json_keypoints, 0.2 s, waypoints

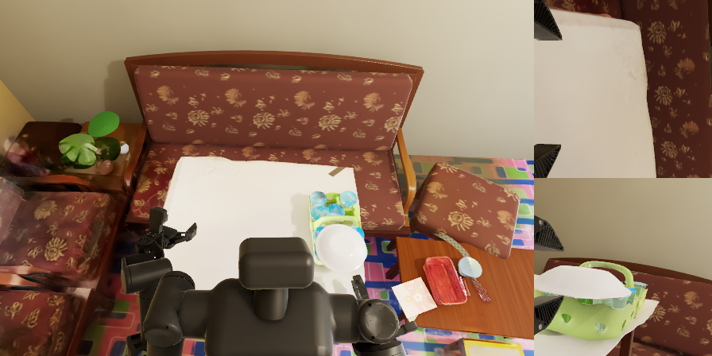R 193 -295 106, 97 25 -2, 2 -14 -99, 52. L 375 328 150, 78 -23 -58, -26 -96 3, 108. Camera -140 2 1232, 55 2 -84, 4 -100 0
{"right": {"points": [76.8, -324.8, 107.9, 192.1, -289.4, 141.5, 193.6, -299.7, 70.4]}, "left": {"points": [281.1, 355.3, 220.1, 358.0, 266.2, 151.9, 391.7, 389.6, 148.7]}}

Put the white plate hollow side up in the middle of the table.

{"right": {"points": [75.5, -321.4, 94.7, 191.2, -287.9, 129.0, 192.0, -294.4, 57.5]}}
